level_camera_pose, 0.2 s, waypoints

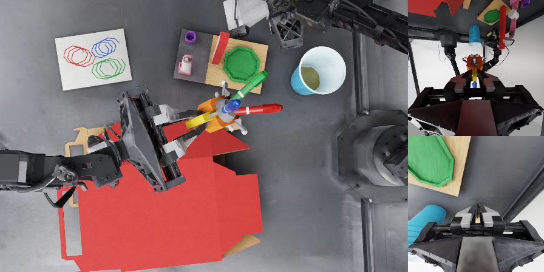R 222 845 303, 14 99 6, -23 -3 97, 4. L 32 605 58, 85 38 36, -38 -2 92, 12. Camera 867, 7 100 6, 100 -7 0
R556711326514599506477497597004 L508651265585538536462498592012

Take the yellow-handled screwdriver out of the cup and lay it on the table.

R556713326515599505478498598024 L508651265585538536462497592000
